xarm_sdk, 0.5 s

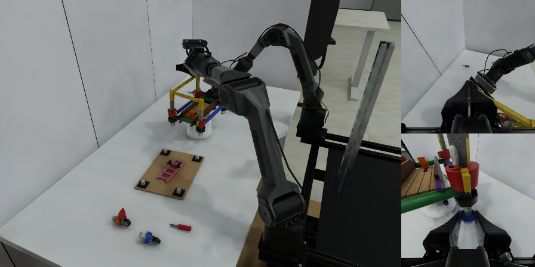R 421 -154 45, 42 80 -43, 88 -47 -1, 28. L 419 -139 221, 35 -80 -48, -92 -40 0, 0. Camera -31 842 643, 34 -77 -55, -91 -41 0
right.set_servo_cartesian([420.5, -154.5, 45.2, -178.1, -64.4, 60.0])
right.set_gripper_position(235)
left.set_servo_cartesian([419.5, -139.4, 220.9, -179.7, -61.0, -66.7])
left.set_gripper_position(0)

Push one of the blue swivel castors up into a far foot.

right.set_servo_cartesian([420.2, -156.5, 38.4, -177.4, -63.0, 58.8])
right.set_gripper_position(142)
left.set_servo_cartesian([420.4, -139.1, 224.3, -179.6, -60.5, -67.1])
